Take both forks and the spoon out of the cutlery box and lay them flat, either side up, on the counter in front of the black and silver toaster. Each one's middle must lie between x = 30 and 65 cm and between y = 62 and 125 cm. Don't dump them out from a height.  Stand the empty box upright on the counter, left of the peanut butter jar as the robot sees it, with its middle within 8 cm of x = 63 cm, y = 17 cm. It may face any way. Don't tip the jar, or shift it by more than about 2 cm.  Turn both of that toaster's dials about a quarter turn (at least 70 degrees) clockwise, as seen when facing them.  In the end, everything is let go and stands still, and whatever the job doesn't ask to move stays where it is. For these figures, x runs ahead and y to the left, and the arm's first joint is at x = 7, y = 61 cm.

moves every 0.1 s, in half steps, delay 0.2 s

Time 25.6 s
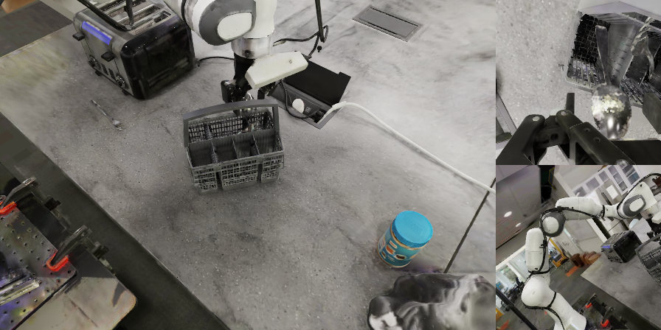C553 R500661413497600498416497446069e409549352

R498498502
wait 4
R498498502500500500460
R498498502500500500460
R500498502500500500460
R500498500500500500460
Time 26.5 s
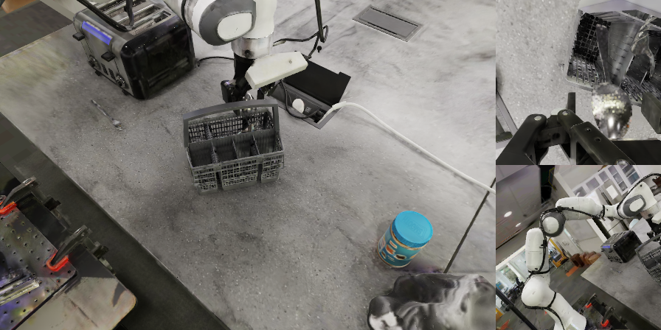C553 R499661413497600498416497446057e409549352

R500500498500500500460
R500502498500500500462
R500502498500500500462
R500484500500500500462
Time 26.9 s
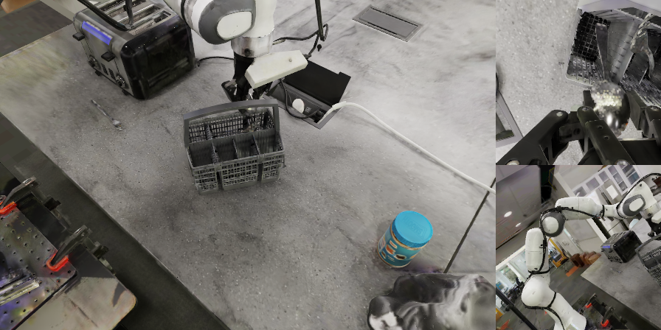C553 R499660413497600498416497446038e409549352

R500464502
R500444506
R500426508
R494408514
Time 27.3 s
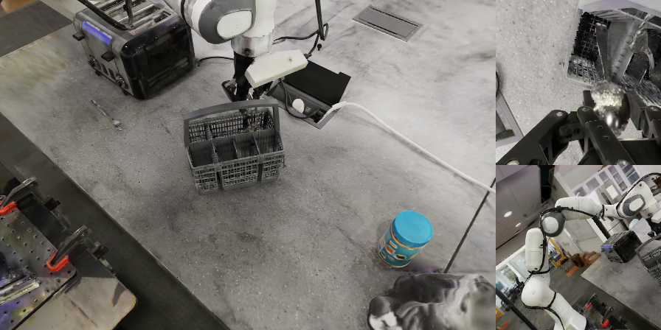C553 R500659414498600499416497446038e409548352

R490396518
R486382526
R484372530
R462372536494498500490
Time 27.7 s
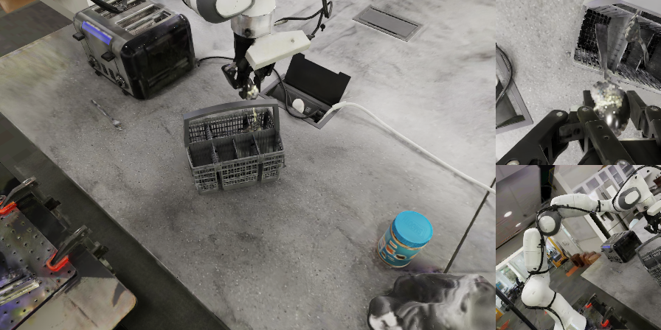C553 R500648416498600500416498446038e407545351

R442378540492498498490
R422412536488496496490
R410442527486494494490
R402466517486492492490
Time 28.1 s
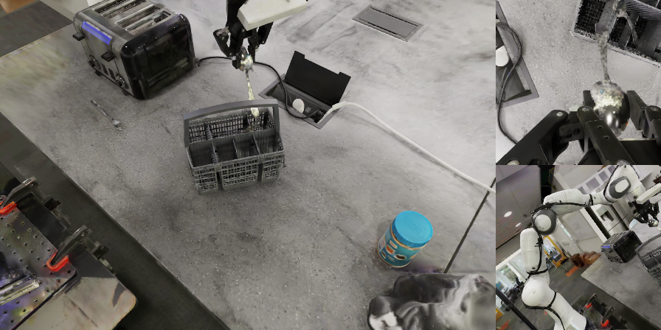C553 R495631423498600500416499445038e403541350

R424484498488494494490
R422490492488494494490
R422492490490494492490
R412494497490494488490
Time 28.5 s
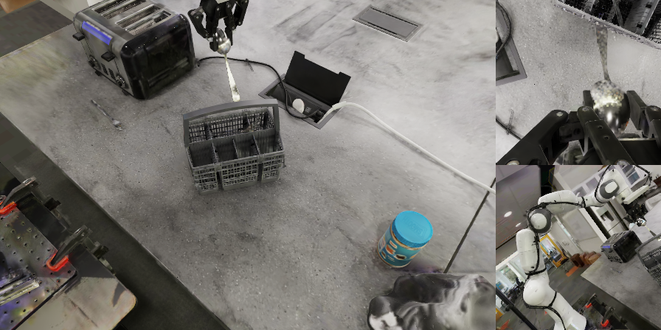C553 R483626428500600496418498443038e396536351

R428492494492494490490
R424500492492494490490
R424508486492494488490
R416516484492494488490
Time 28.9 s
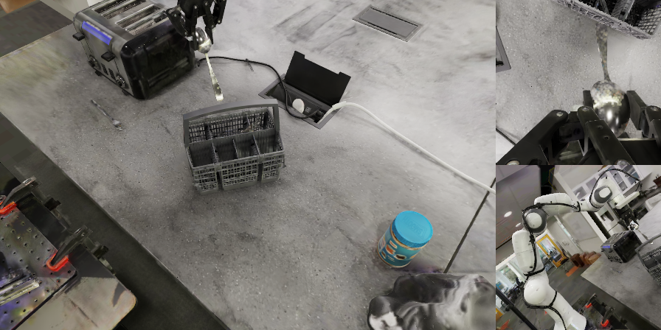C553 R471626430503600492420497441038e390531350

R434512484494494490490
R432516482492492488490
R432520480490490486490
R422526480488490484490
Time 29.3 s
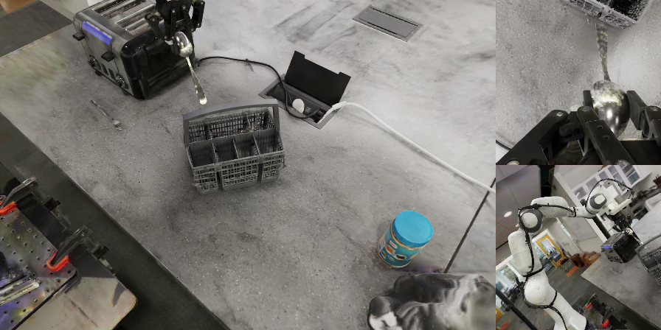C553 R460630430506599489421498438038e384528348

R438518482492492486490
R438522482492492486490
R438524478492490484490
R430532476492490484490
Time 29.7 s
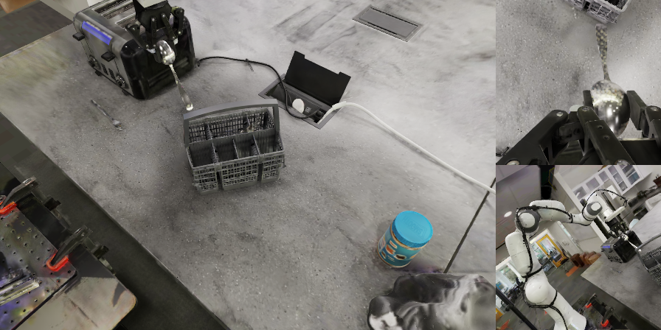C553 R449635430511598484424498435038e380526347

R446522480494492486490
R444524480494492488490
R444528478494492486490
R436534478492490486490
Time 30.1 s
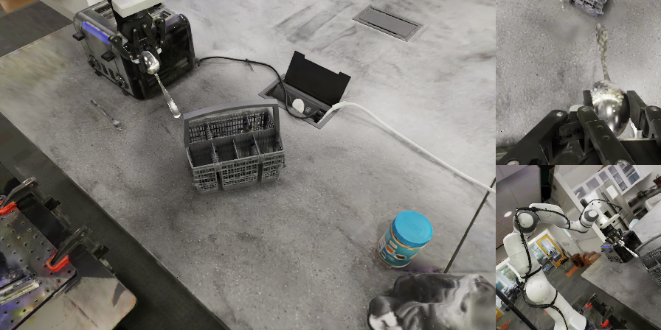C553 R438642428517597481427499432038e376524346

R450526482494492488490
R448526482494492488490
R448528482494492486490
R438534480494490486490
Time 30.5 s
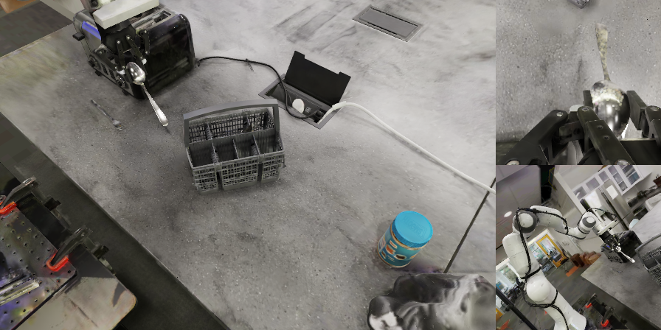C553 R429648426521595477430499429038e373524347

R452524484496492488490
R450526484494492488490
R450530484494492488490
R442538486494492486490
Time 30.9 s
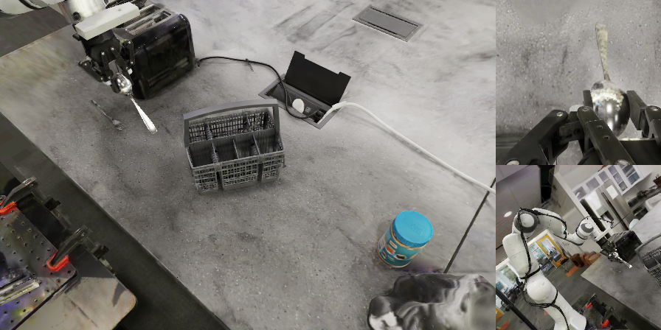C553 R419655424526593475432499426038e371524348

R454530490496492488490
R454538492494492488490
R456546494494492488490
R450556494492490486490
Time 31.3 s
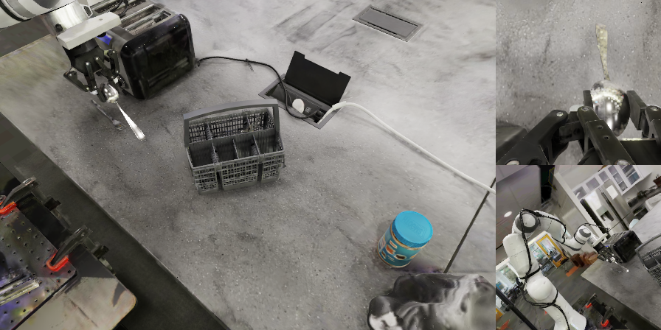C553 R411659422531591473435499424038e369524349

R462546496494492488490
R464552498496492490490
R468558500496494490490
R468564500496494490490
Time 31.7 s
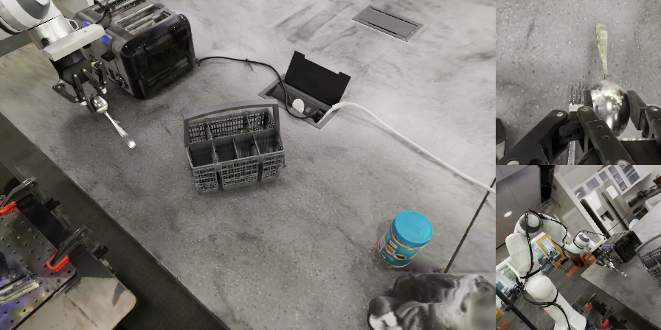C553 R401668420536589471438499422038e368526354

R474556502496494492490
R482554506498496492490
R490550508500496494490
R496548510
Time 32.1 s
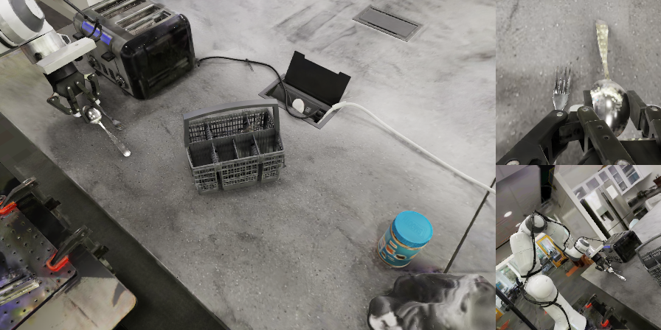C553 R396675419539587469440499420038e368529359

R498546512
R502540514
R504534514
R506530516500498496490
